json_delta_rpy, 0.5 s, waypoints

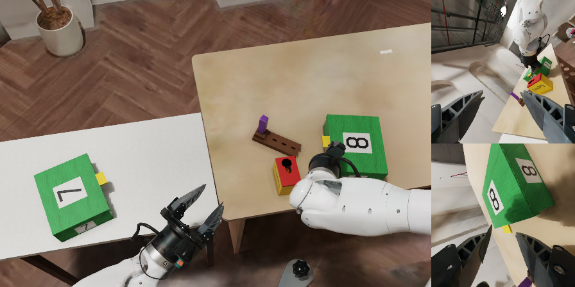R 505 -315 96, 73 -45 -51, -31 45 -84, 45. L 383 24 169, 59 -78 21, -39 -51 -77, 71. Camera 41 62 1051, 48 -6 -88, -13 -99 0

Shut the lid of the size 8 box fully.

{"right": {"position": {"x": -17.4, "y": 12.0, "z": 69.6}, "rotation": {"roll": 0.5, "pitch": -0.4, "yaw": 0.1}}, "left": {"position": {"x": 0.2, "y": 0.0, "z": 0.1}, "rotation": {"roll": 0.1, "pitch": 0.1, "yaw": 0.0}, "grip": 0.91}}
